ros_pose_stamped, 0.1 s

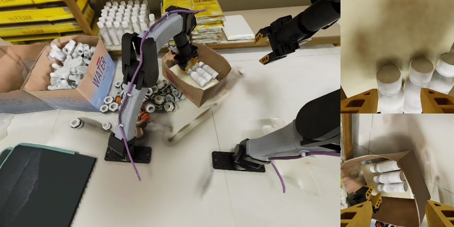R 337 -257 184, 42 19 -89, -81 -35 -46, 50. L 444 -27 17, 3 -33 -94, 67 -70 26, 39. Camera -70 14 482, 45 8 -89, 7 -100 -5
right_pose: {position: {x: 0.3370, y: -0.2570, z: 0.1842}, orientation: {x: -0.812, y: 0.533, z: -0.128, w: 0.199}}
right_gripper: {position: 0.0496}
left_pose: {position: {x: 0.4437, y: -0.0270, z: 0.0167}, orientation: {x: 0.920, y: 0.354, z: -0.047, w: 0.159}}
left_gripper: {position: 0.0388}

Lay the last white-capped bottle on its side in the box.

right_pose: {position: {x: 0.3373, y: -0.2570, z: 0.1841}, orientation: {x: -0.813, y: 0.532, z: -0.128, w: 0.199}}
right_gripper: {position: 0.0497}
left_pose: {position: {x: 0.4301, y: -0.0061, z: 0.0893}, orientation: {x: 0.917, y: 0.333, z: -0.015, w: 0.220}}
left_gripper: {position: 0.0390}
